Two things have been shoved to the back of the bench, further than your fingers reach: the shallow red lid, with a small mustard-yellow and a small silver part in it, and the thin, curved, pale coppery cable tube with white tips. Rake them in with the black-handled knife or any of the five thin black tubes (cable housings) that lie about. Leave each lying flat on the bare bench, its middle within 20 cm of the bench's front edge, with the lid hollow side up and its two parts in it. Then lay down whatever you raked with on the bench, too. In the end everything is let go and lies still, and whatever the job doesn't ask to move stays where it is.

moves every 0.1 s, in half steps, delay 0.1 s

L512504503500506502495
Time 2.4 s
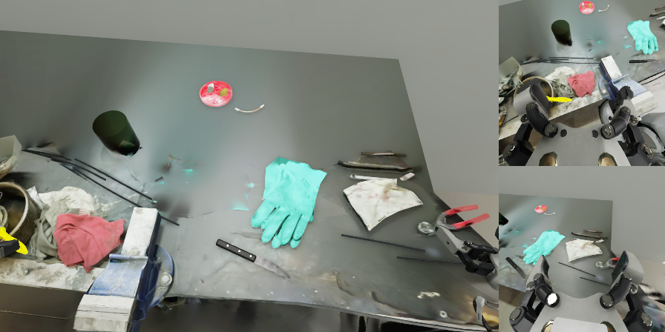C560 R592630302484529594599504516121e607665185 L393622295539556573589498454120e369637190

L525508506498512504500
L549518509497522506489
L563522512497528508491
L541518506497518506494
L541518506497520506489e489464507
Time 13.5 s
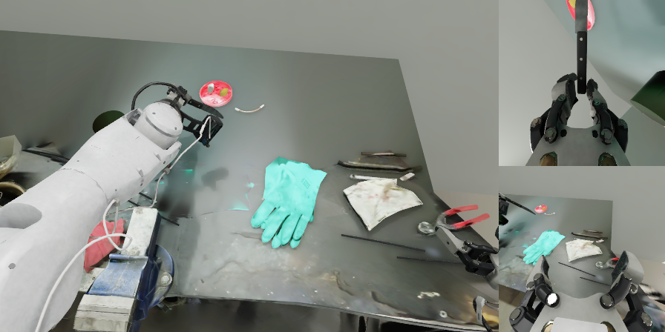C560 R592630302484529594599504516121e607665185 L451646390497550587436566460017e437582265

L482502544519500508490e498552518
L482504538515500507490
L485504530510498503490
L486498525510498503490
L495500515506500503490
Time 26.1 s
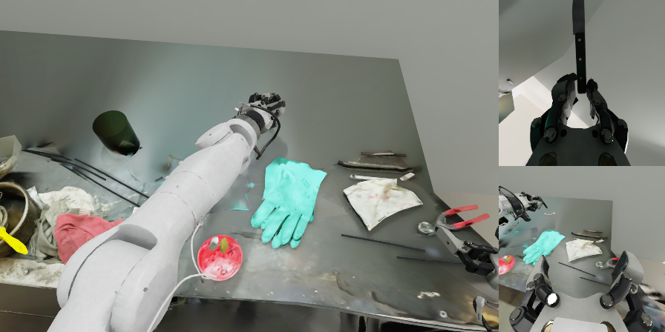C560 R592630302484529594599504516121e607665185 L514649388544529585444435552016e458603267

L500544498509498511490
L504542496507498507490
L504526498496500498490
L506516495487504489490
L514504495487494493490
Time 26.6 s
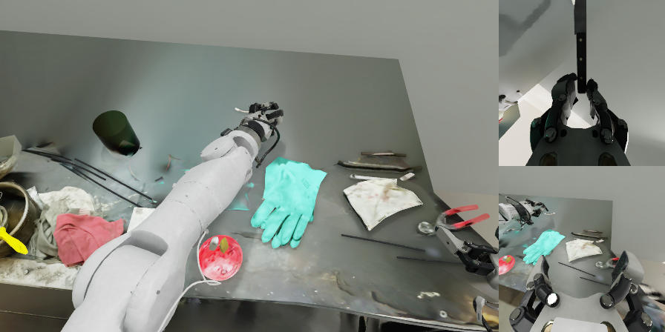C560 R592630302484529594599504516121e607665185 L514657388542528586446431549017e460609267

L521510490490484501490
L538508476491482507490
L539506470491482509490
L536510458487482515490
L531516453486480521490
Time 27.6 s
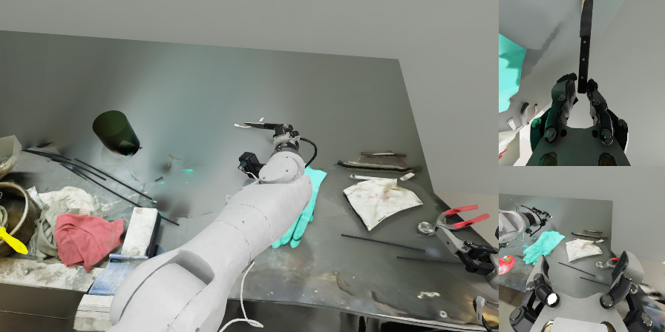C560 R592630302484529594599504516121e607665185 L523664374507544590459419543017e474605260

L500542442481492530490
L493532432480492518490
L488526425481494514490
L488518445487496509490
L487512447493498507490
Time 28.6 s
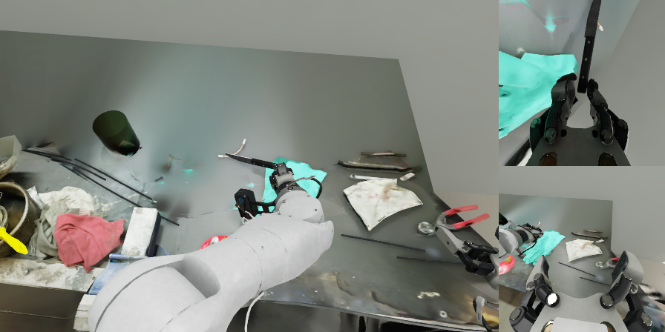C560 R592630302484529594599504516121e607665185 L517672347488556582476418552018e475589255

L480510442494500505490
L477506434e485464493
L482506443e484474498
L482506443496500502490
L477506434
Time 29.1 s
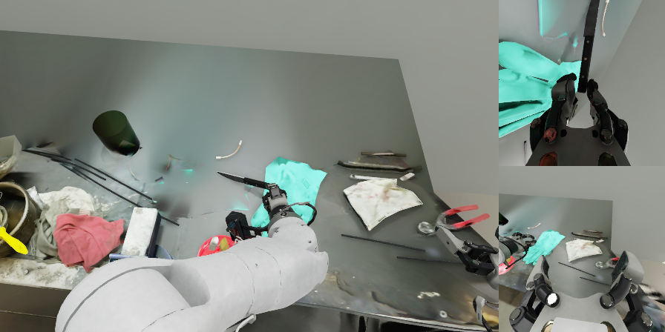C560 R592630302484529594599504516121e607665185 L512673333487557581477419553018e472580253

L480506444
L480504444494500501490
L475502434
L480504444
L480504444
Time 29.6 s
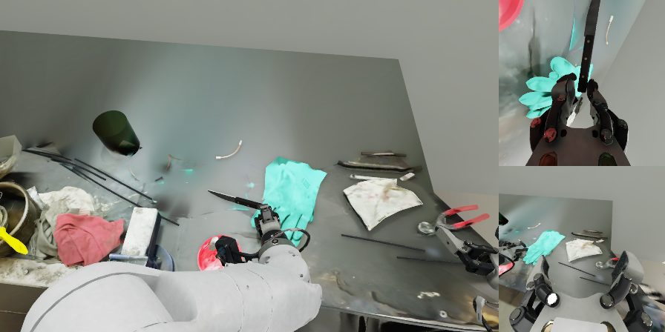C560 R592630302484529594599504516121e607665185 L507673319486558580477420555018e470574250

L476502436496500502490
L483504451
L488504463
L486502463
L486502463
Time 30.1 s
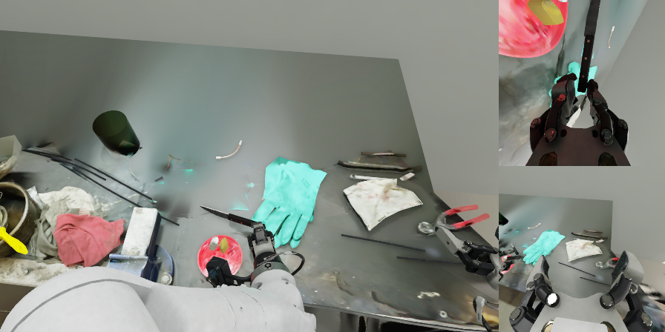C560 R592630302484529594599504516121e607665185 L503673308486559579478420556018e468570248

L489500471
L493484489
L498466502
L503454530
L505452548
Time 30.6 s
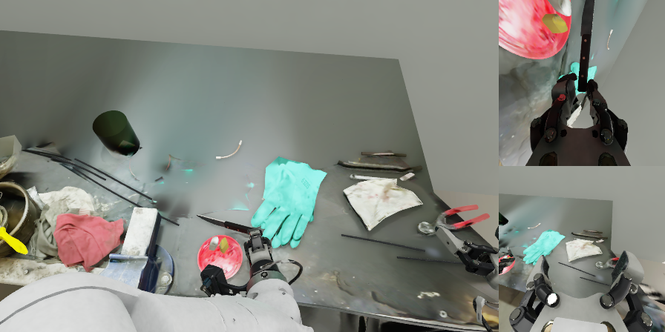C560 R592630302484529594599504516121e607665185 L502669305486560579478421557017e466566247

L502466538
L498484516
hold
hold
L506498523
L515498545502502500490
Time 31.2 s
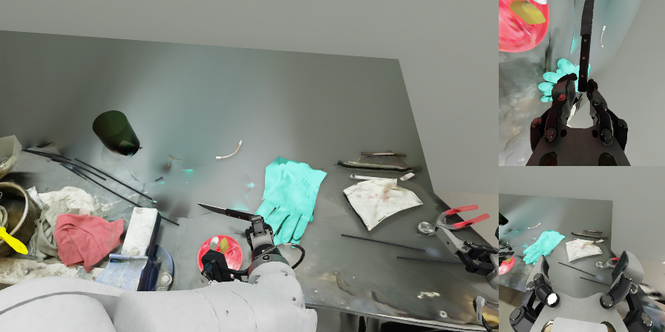C560 R592630302484529594599504516121e607665185 L502664311486560579478420556016e464564246

L520498562502504498490
L523502566502504500490
L520500564502504500490
L522502562502504500490
L523502568502504498490
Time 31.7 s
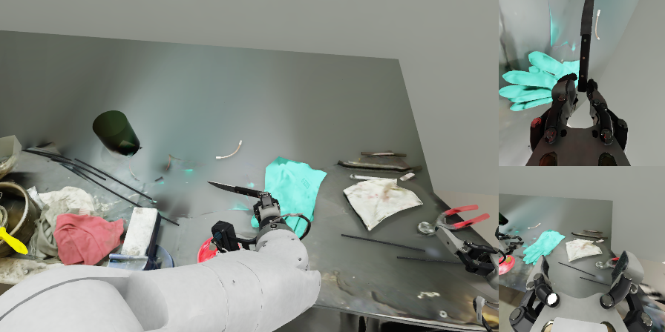C560 R592630302484529594599504516121e607665185 L507663326489559580479420556016e466569249

L525502566
L523502566502502500490
L525504568504504500490
L523506568
L523508566502504498490
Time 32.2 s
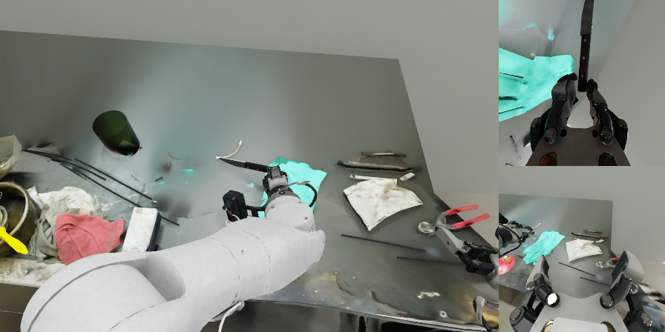C560 R592630302484529594599504516121e607665185 L513663343492557582481419555016e469577254

L525506568502504498490e523550512
L523506566502504498490e525554510
L525506568504504500490
L525508570504504500490
L519510544
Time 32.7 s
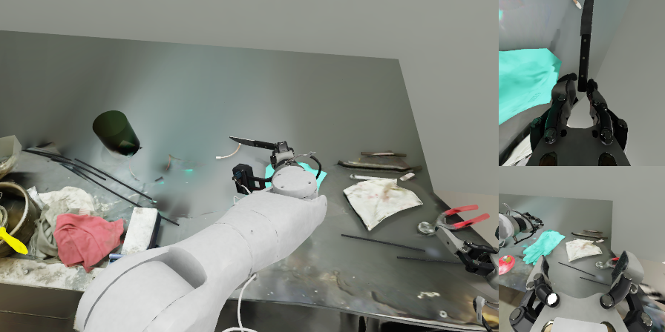C560 R592630302484529594599504516121e607665185 L519664360496556583482418554016e473590257

L508522517
L507534505
L507536489
L506528477
L506518461
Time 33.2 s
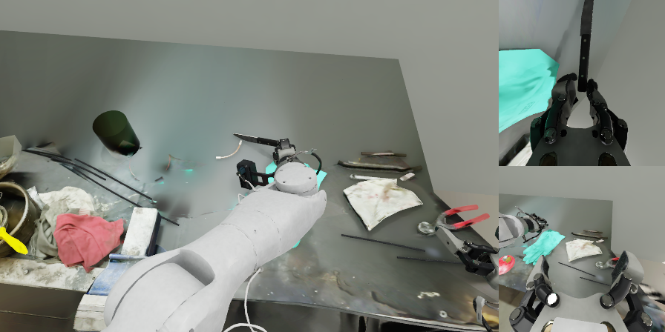C560 R592630302484529594599504516121e607665185 L520669364496555584482417553016e474598258

L507510451e512462483
L508510439e512454479
L506508435496502504490
L505506433494502503490
L507504433
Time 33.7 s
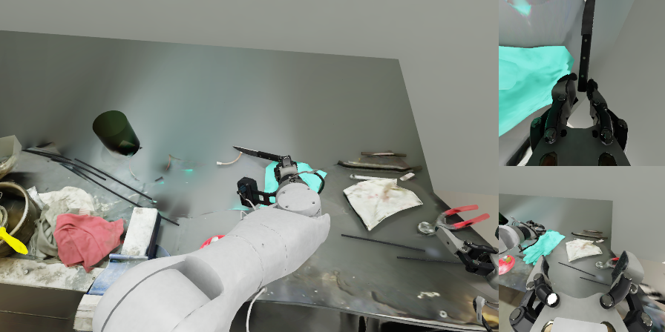C560 R592630302484529594599504516121e607665185 L521670352496555583482418554016e476590255

L506504439496502500490
L505504445
L504502461e488482499
L503498474496502502490e486488505
L494492499496496500490
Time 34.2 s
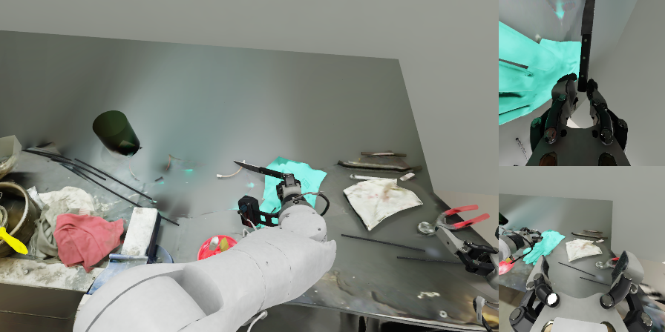C560 R592630302484529594599504516121e607665185 L522670340496557582483418555017e475583252

L487486515498494502490
L485486532498488502490
L481494534498484502490
L487500527498486502490
L492506519498490502490
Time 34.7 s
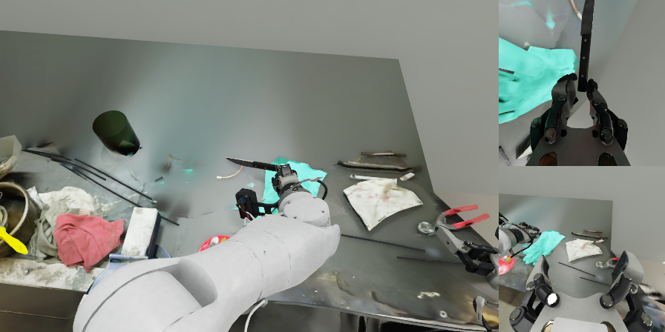C560 R592630302484529594599504516121e607665185 L518667345488558580480419555016e475585253

L495504513
L495504511498496502490
L495504511498494502490
L497502510
L499504506498496500490
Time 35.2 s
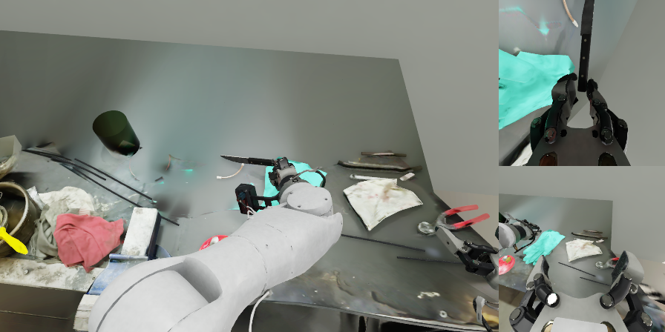C560 R592630302484529594599504516121e607665185 L516667349482559579478419555016e476589254

L497504506498496502490
L497504508498496502490
L497504506
L500502504
hold
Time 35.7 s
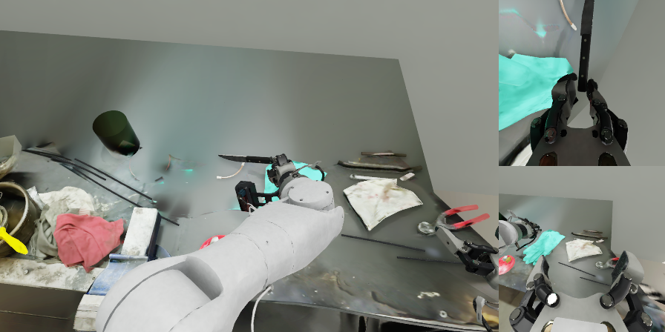C560 R592630302484529594599504516121e607665185 L515667351479559578477420555016e476591255

hold
hold
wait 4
L508502495502504500490
L515504490502510500490
L528504483504522500490
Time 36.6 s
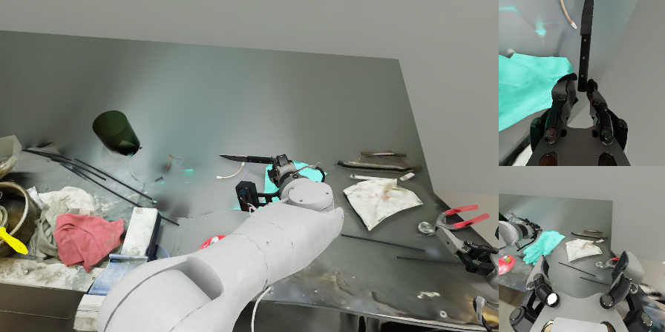C560 R592630302484529594599504516121e607665185 L516668350481559579479419555016e476591255

L536502478506528499490
L532504477506528499490
L530504479504526500490
L521506486502518500490
L513506491502512500490
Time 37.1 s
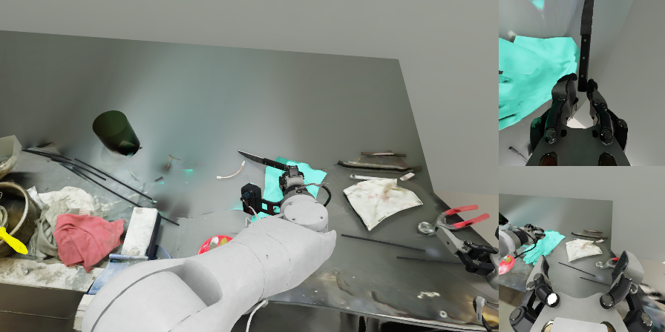C560 R592630302484529594599504516121e607665185 L525670346500556583491417555016e475586254

L504512496
L500518498
L497516490
L498510480500498500490
L499504466500496500490
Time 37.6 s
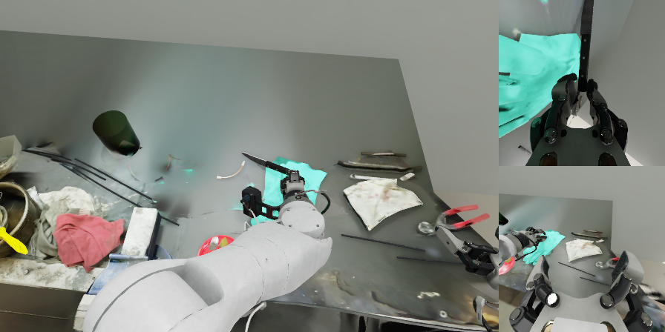C560 R592630302484529594599504516121e607665185 L525673344503554584493416555016e476587254

L500504460500494498490
L499502454498494498490
L497502448498494500490
L499500450498490500490
L501496452498486498490
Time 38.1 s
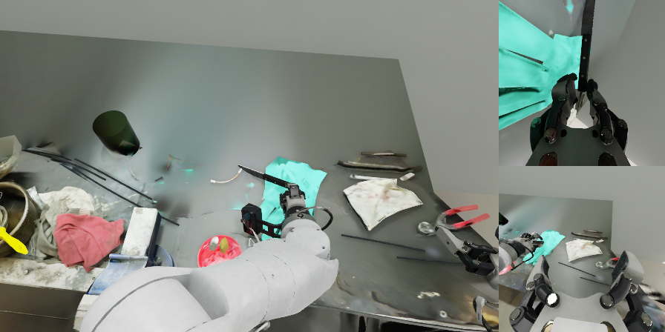C560 R592630302484529594599504516121e607665185 L524673334497555584489417554016e477583251

L503494453498486496490
L501494454498488496490
L498496460498490496490
L496496464500492496490
L493490487500494498490
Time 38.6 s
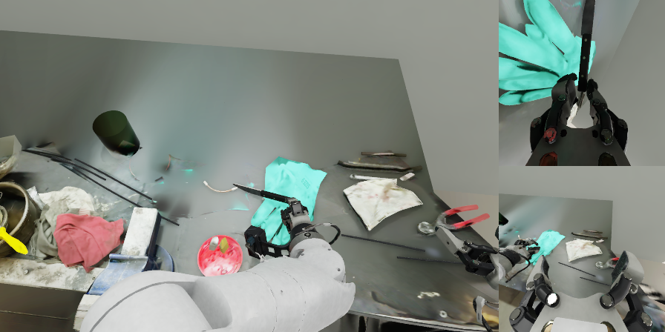C560 R592630302484529594599504516121e607665185 L523672324490556582481418554016e477581250

L491486507
L478486524496496500490
L473492529496494502490
L471494529498492502490
L480498518
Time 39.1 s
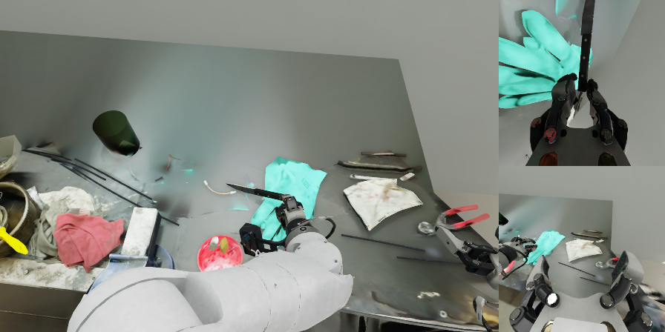C560 R592630302484529594599504516121e607665185 L520670326486557581480419555016e475580251

L483500516
L485500514498496500490
L485500512
L489500509
L491500509498498502490
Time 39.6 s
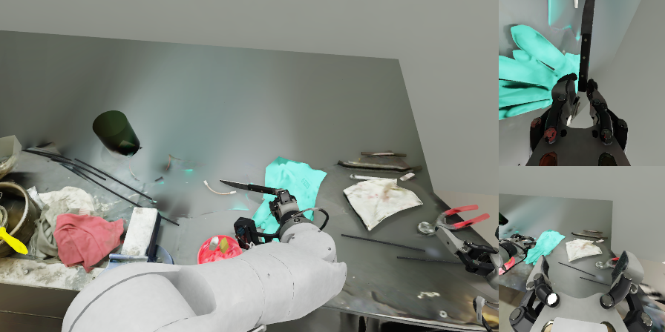C560 R592630302484529594599504516121e607665185 L516670330483558580479419555016e474580252

L491500507
L491498509
L491500507500498500490
L492502505
hold
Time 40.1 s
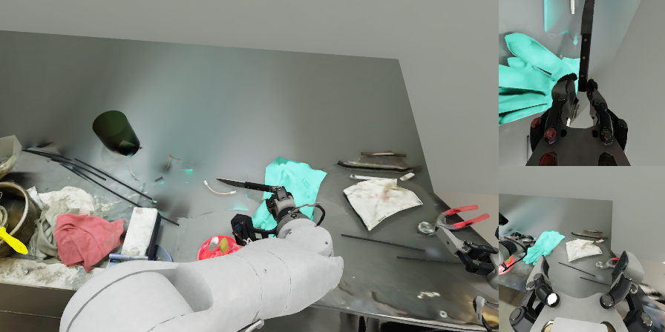C560 R592630302484529594599504516121e607665185 L514670332482558579480419555016e473580252

hold
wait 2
L499504494498500498490
L499510486498502496490
L493510475
L489504467
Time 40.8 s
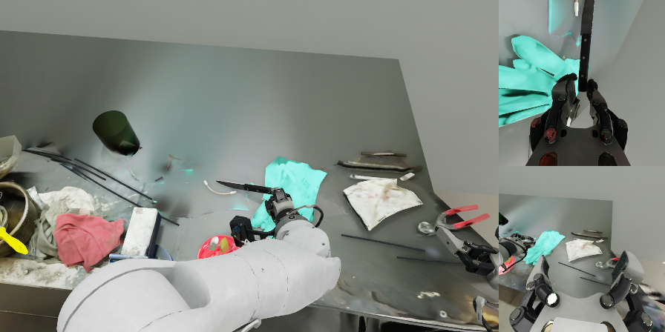C560 R592630302484529594599504516121e607665185 L513671330483559579479420556016e472580253

L486502459
L485504455
L483504449
L481502446
L478500440
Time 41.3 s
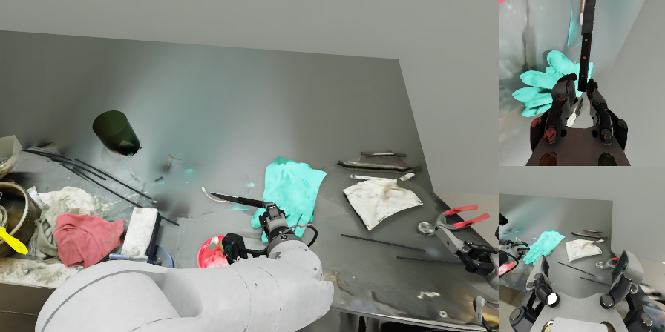C560 R592630302484529594599504516121e607665185 L509672320483559579479420556017e470575251

L478500436
L478498436500502498490e496470478
L478496440e492468481
L479494452498502498490
L484496461
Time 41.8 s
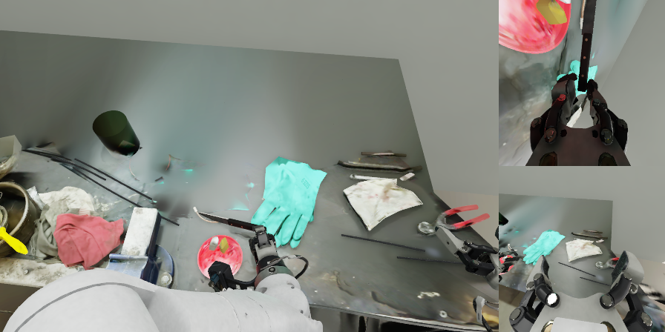C560 R592630302484529594599504516121e607665185 L504672306484560579478420556017e469569248

L489494473
L494496479
L497478492
L498462502
L502448520
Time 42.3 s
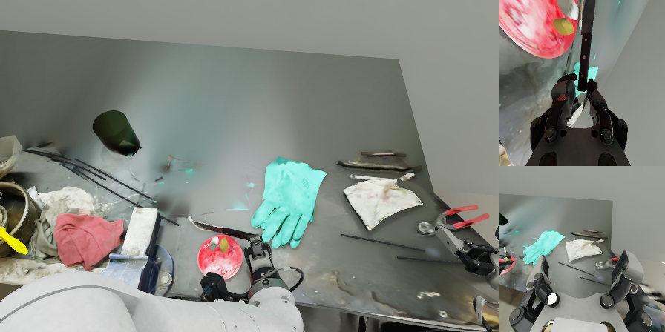C560 R592630302484529594599504516121e607665185 L501669301485561578478421557016e466566247

L505446530
L504462524e494478480
L503482510e501488486
L500496500
hold
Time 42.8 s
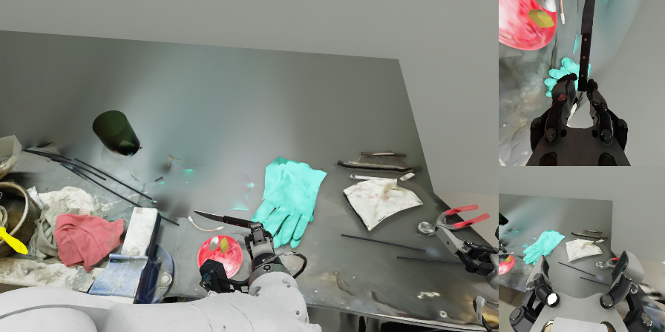C560 R592630302484529594599504516121e607665185 L502661305485561578477421557016e463561243

hold
L496502504496502504490
L491506511491504509490
L484510524483504516490
L479512530478504518490
L475512535476506520490
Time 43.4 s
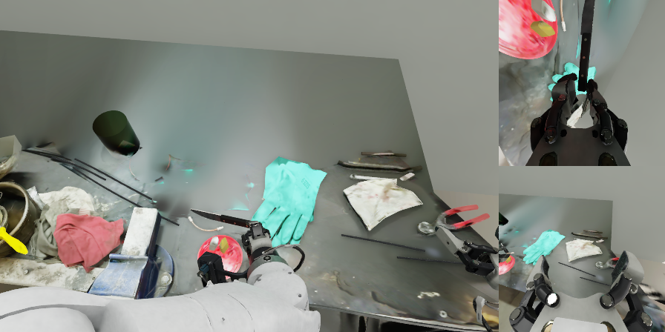C560 R592630302484529594599504516121e607665185 L500664307482567572486425565016e463561244

L473516535474506523490
L473518535474506523490
L475518535476506522490
L475520535476506524490
L475520533474506525490
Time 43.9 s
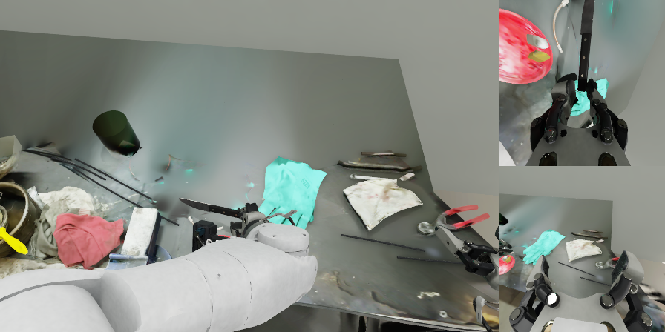C560 R592630302484529594599504516121e607665185 L493668315471577557506442581016e463565248

L475520533474506523490
L477520534474506523490
L477522534474506525490
L477522532474506523490
L477524532474506523490
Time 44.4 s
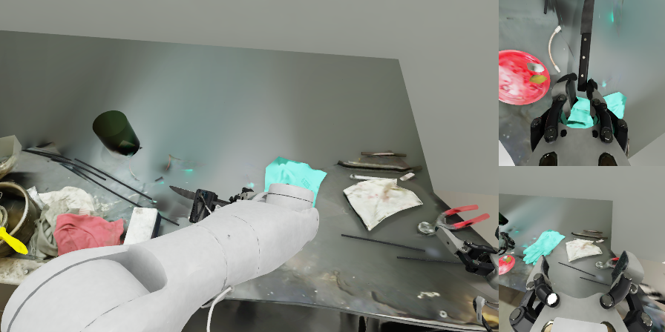C560 R592630302484529594599504516121e607665185 L487672323456581540522467592016e466576254

L477524532474506523490
L484524524478506518490
L490522517483504516490
L493526511491502509490
L495530509
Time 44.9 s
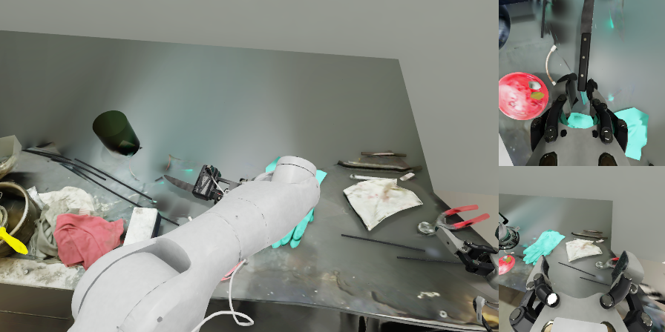C560 R592630302484529594599504516121e607665185 L482677329444578527530489595016e469592260

L493524507
L496514504
L498512502
L498512502
L498514500
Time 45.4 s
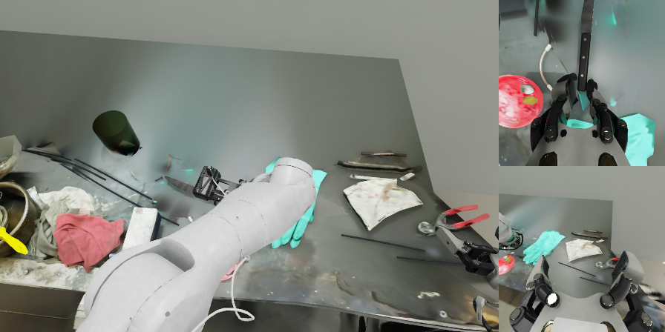C560 R592630302484529594599504516121e607665185 L482681330444578527531490595016e469597261

L498514500
L500514500
L500512500
L500510502
L498506502
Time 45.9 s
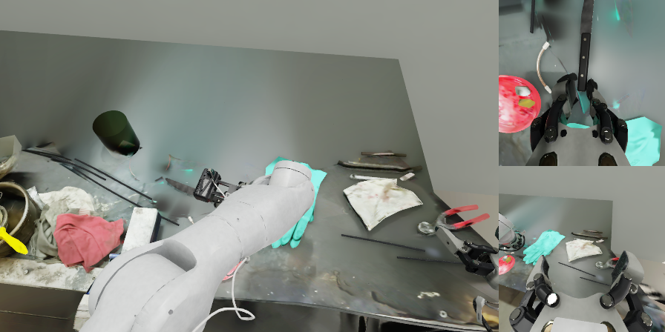C560 R592630302484529594599504516121e607665185 L481684330444578526531490595016e470598261

hold
hold
hold
L500500500500500500518
L500502498500500500518
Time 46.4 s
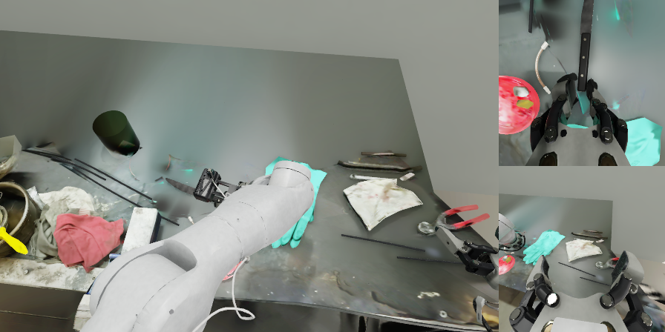C560 R592630302484529594599504516121e607665185 L481684330444578527531490595017e470599261

L500502498500500500516
hold
hold
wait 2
L500476500
L500452500
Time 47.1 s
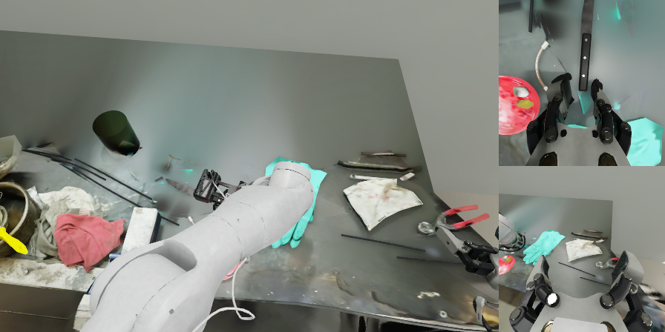C560 R592630302484529594599504516121e607665185 L481684330443578526531490595033e470598261

L509424493500500500511
L519410484500500500511
L528400477502502500518
L531398473502502500512
L528416477500502500512
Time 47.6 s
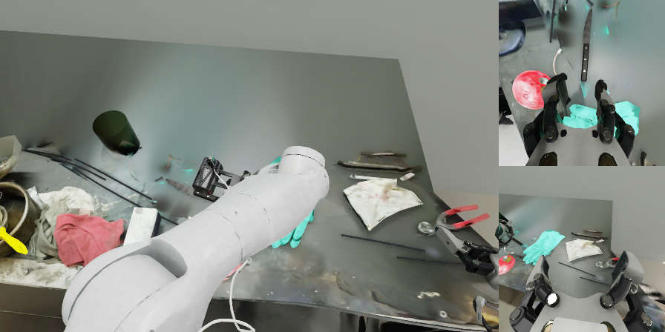C560 R592630302484529594599504516121e607665185 L485665326443578526530490595050e469586258

L520436484500502500506
L511468491
L506488497
hold
hold
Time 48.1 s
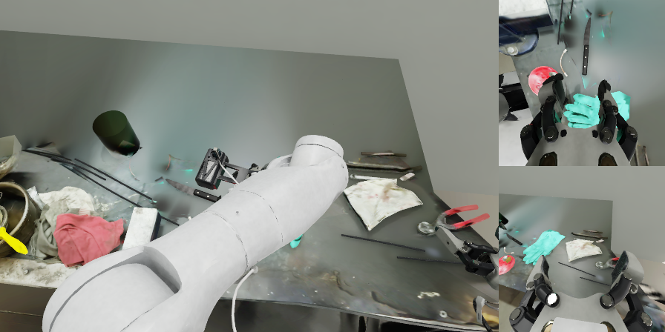C560 R592630302484529594599504516121e607665185 L488654324443578527531490595059e470580254

hold
hold
hold
hold
hold
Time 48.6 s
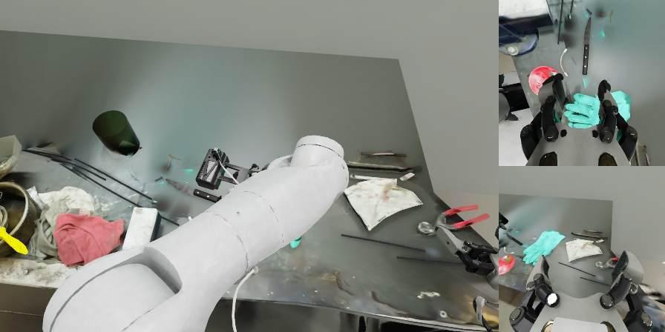C560 R592630302484529594599504516121e607665185 L488654323443578527531490595059e470580254

hold
hold
hold
hold
hold
